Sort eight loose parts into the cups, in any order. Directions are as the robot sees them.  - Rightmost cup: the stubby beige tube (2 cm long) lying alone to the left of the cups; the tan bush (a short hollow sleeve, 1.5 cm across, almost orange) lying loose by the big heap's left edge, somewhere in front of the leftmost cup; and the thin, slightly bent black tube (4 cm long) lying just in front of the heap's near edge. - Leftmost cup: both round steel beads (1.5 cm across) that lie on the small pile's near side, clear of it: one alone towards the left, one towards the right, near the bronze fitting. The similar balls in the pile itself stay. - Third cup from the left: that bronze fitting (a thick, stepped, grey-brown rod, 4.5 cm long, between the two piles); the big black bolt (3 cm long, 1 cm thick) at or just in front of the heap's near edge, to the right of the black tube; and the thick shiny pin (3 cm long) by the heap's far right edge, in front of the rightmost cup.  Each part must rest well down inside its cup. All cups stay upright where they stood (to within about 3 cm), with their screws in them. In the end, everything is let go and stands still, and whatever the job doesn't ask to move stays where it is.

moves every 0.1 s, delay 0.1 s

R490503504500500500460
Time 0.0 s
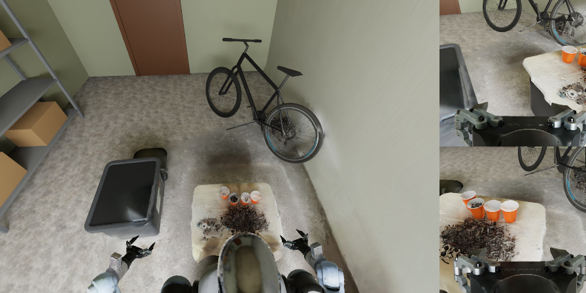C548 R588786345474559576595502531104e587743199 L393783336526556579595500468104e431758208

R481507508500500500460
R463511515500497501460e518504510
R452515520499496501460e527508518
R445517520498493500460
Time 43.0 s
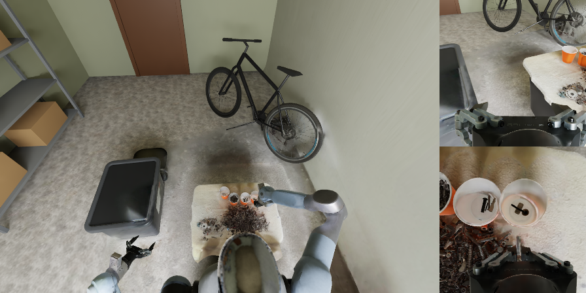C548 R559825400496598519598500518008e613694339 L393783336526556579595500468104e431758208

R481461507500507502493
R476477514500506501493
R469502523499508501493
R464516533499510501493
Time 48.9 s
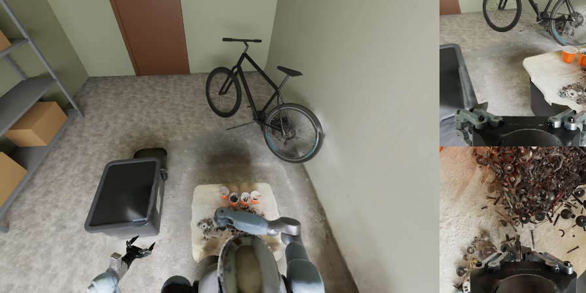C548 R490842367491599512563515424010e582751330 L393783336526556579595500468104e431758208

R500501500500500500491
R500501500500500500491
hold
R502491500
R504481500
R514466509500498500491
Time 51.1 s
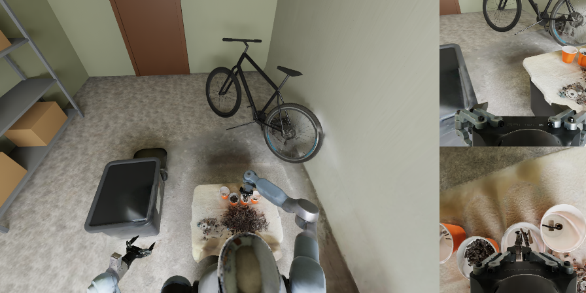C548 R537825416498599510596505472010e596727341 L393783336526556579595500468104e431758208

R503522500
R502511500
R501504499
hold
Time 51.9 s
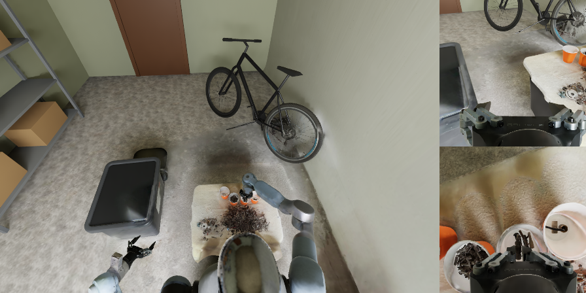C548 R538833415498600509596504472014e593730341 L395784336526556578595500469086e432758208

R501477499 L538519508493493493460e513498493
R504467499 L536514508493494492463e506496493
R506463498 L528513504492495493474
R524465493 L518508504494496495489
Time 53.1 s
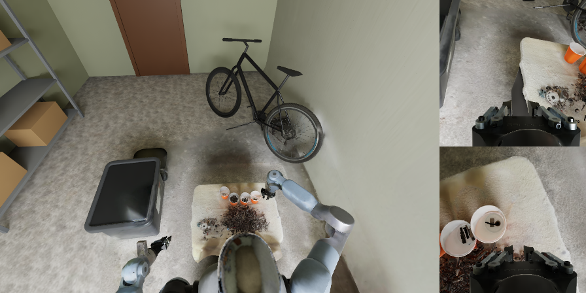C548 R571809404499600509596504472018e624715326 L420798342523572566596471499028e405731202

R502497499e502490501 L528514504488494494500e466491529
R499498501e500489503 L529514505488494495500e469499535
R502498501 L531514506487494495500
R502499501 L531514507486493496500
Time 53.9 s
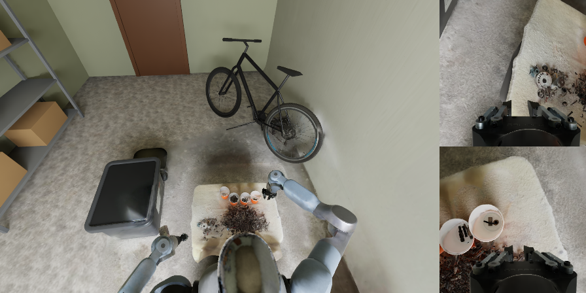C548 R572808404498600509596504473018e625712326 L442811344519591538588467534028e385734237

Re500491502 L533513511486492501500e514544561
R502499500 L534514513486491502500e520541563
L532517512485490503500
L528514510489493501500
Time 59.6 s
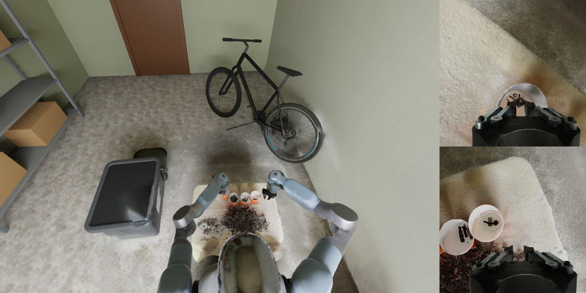C548 R572808404498600509596504472018e625709327 L500833431507597525577479560016e450737337

L500491496500500500509
L499480494
L499463489
L499450485500502499500
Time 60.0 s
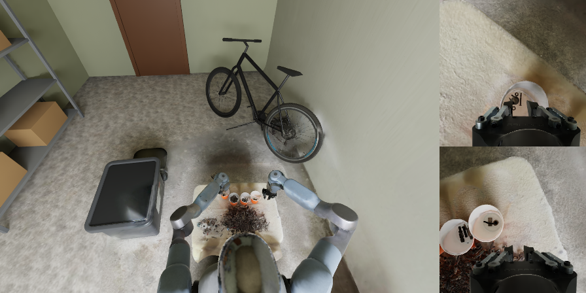C548 R572808404498600509596504472018e625709327 L499828428505597524577480560025e446737336

L499451474499505499500
L499458464498507499500
L496478450497509499500
L494494441496510500500e457498481
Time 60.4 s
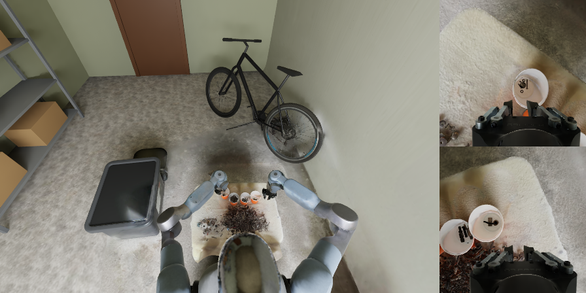C548 R572808404498600509596504472018e625709327 L496812417507597521581482556025e432735334

L492510435494511500500e460499479
L491516436495511501500
L491519436495511501500
L492521434494511500500
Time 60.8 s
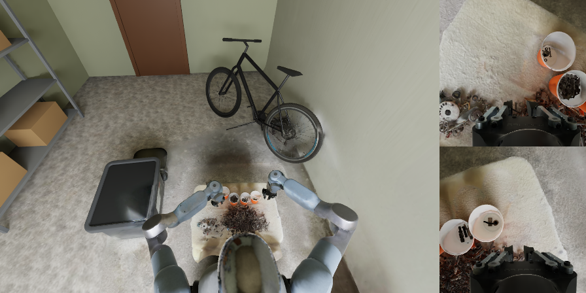C548 R572808404498600509596504472018e625709327 L492815393509599514588486545025e416736326

L492521437494510500500
L492522440494509500500e477498481
L495522451496507500500e482496486
L494522462498505501500
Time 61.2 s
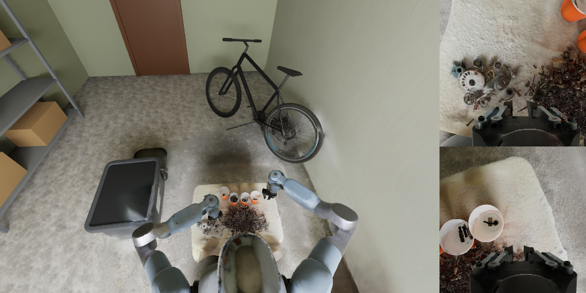C548 R572808404498600509596504472018e625709327 L487825367510599504594489534025e406738317

L498520477
L500518485
L500510494
L499504497e499496502
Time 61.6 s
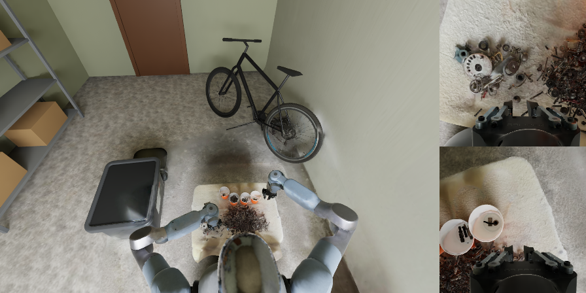C548 R572808404498600509596504472018e625709327 L487831361509600504594490531025e404738314

Le499495503
hold
hold
hold
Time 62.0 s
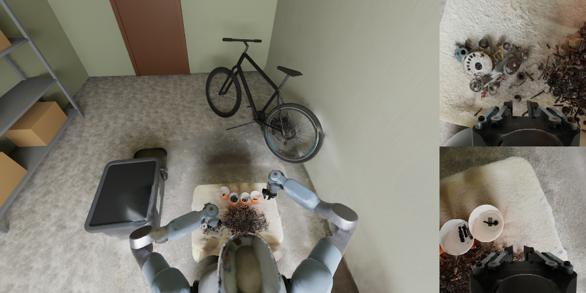C548 R572808404498600509596504472018e625709327 L487831361509600503594490531025e404738314

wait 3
L501508498
L501515497
L501519496
L501517498
L501514499
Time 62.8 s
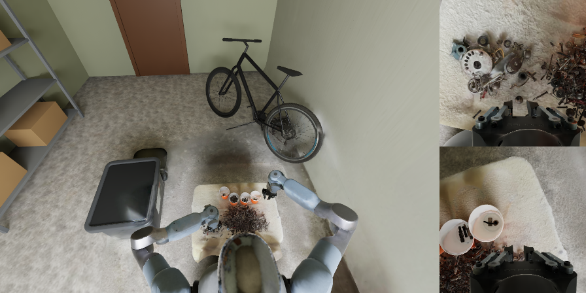C548 R572808404498600509596504472018e625709327 L487836360509599504594490532025e405739314

L501513499e503499504
L501508499499500500475e502496505
L500503500499500500475
L500500502500500500484
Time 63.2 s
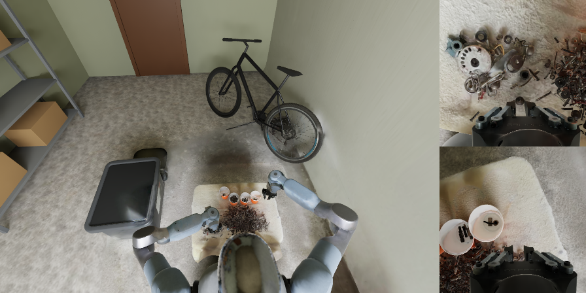C548 R572808404498600509596504472018e625709327 L487840360509600503594490532016e406739315

L501500500500500500486
L501500500500501500486
L501500500500501500486
L500489502
L499478504
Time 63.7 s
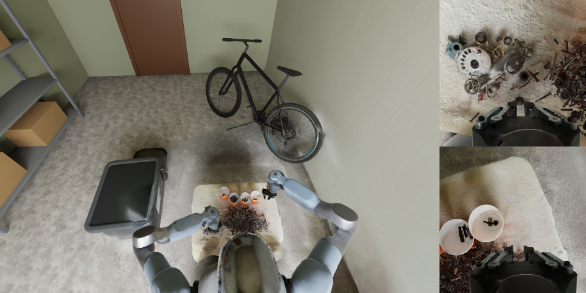C548 R572808404498600509596504472018e625709327 L487840360509600502594491532014e406738315

L502465520502499500490
L506457534504499500490
L511461552506498500490
L512469562507498500490
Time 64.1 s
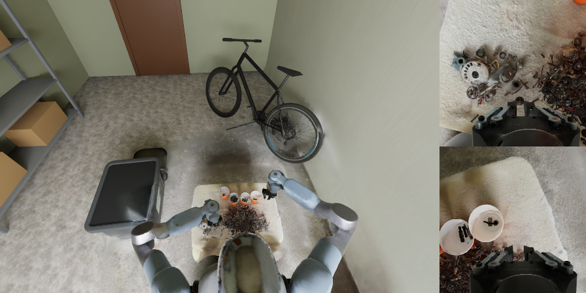C548 R572808404498600509596504472018e625709327 L488827368509599505594490533014e407734319

L512477566507497500490
L511480568507496501490
L512483568507496501490
L512483569508496501490
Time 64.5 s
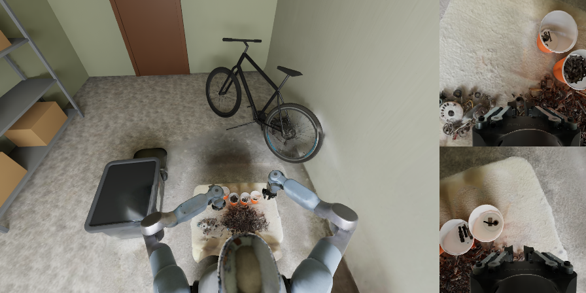C548 R572808404498600509596504472018e625709327 L495817397508598516593487535014e419731330

L510492567507496501490
L510500565506497500490
L506517550503497500490
L502529537502498501490
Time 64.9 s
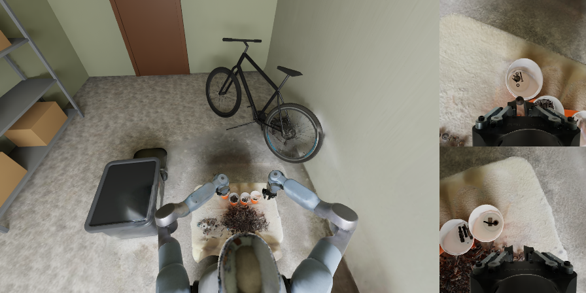C548 R572808404498600509596504472018e625709327 L501816419508597524591483537014e432729337

L499538521
L498539511
L497532506
L498524504
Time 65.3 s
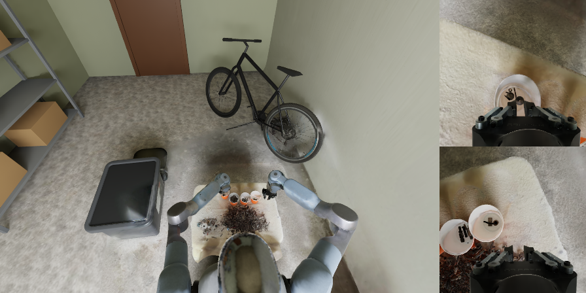C548 R572808404498600509596504472018e625709327 L502830428507596526591483537014e444731339

L498512502
L498505500
hold
hold
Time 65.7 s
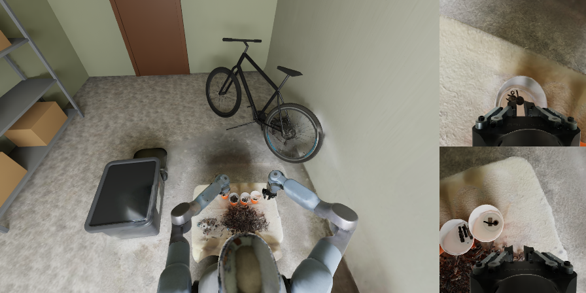C548 R572808404498600509596504472018e625709327 L502833429507596526591483538014e447732339

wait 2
L501501499499500500514
L501501499499500500509
L500489497500500500507
L498476494
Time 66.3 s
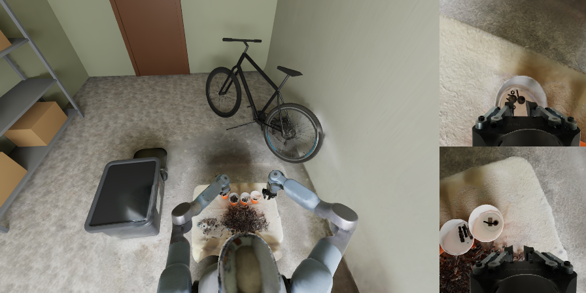C548 R572808404498600509596504472018e625709327 L501833428506597525591484538022e447732339

L496455488
L495442482
L485445471
L477455461
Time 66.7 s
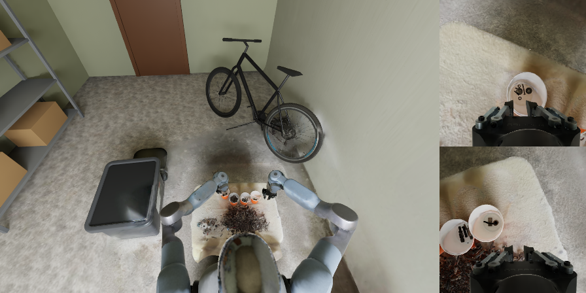C548 R572808404498600509596504472018e625709327 L497816422506597525591485539022e433728338

L470475459
L474488463
L480498471
L485501479
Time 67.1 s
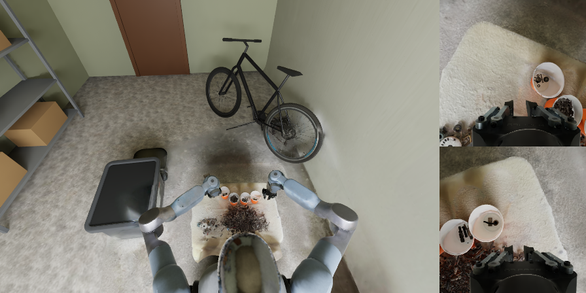C548 R572808404498600509596504472018e625709327 L485808408506597525591484538022e414726330

L494500489
L499500496
hold
hold
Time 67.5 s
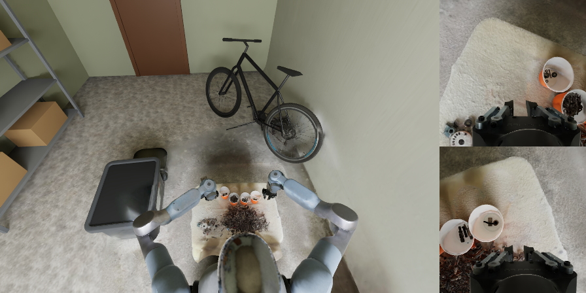C548 R572808404498600509596504472018e625709327 L482808404506597525591484538022e410726327

hold
hold
hold
hold
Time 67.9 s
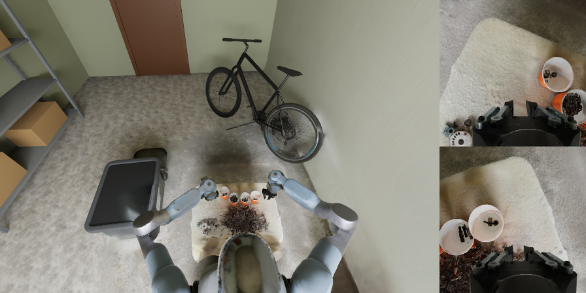C548 R572808404498600509596504472018e625709327 L482808405507597525591484538022e410726327

hold
hold
hold
hold
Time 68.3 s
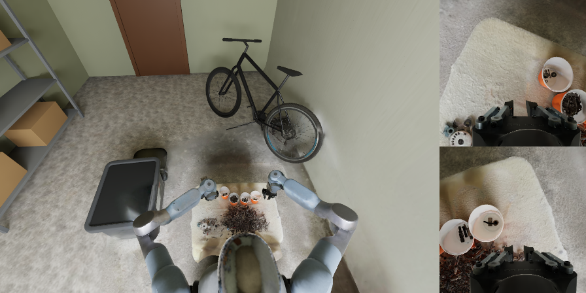C548 R572808404498600509596504472018e625709327 L482808405507597525591484538022e410726327

hold
hold
hold
hold
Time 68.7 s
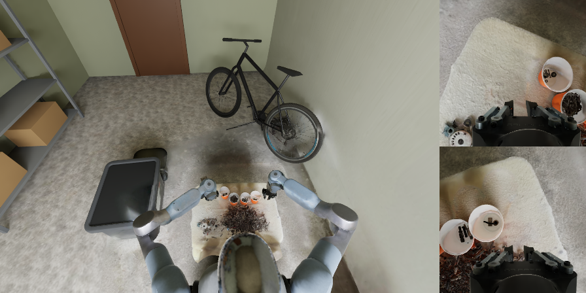C548 R572808404498600509596504472018e625709327 L482808404507597525591484538022e410726327

done
